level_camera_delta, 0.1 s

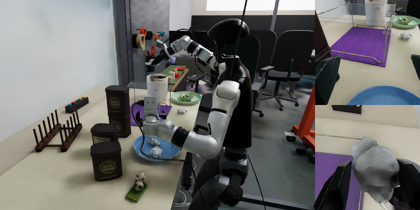R -24 247 1241, -81 56 16, 16 -4 99, 53. L -27 367 806, 1 16 99, 100 0 -1, 85. Camera 506, 0 38 92, 100 0 0

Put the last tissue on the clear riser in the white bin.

R507512530500515502459 L500500500
